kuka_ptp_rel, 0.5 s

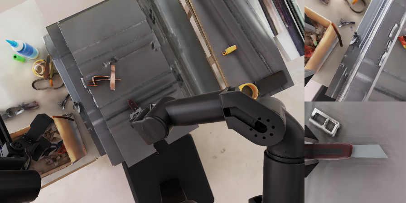R joints 73 -166 -51 -103 15 -14 49, 385 2 246, 16 5 -99, -29 96 0, 26. L joints 111 110 113 -120 31 79 -54, 422 326 325, 11 -17 -98, -84 -55 0, 63. Camera 399 -27 1133, 2 -4 -100, -34 -94 3

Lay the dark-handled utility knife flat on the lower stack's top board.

R: PTP_REL {A1 -4.33, A2 8.36, A3 -3.79, A4 -5.29, A5 -4.37, A6 -0.88, A7 6.15}
R: GRIP(9.9)
L: GRIP(63.7)
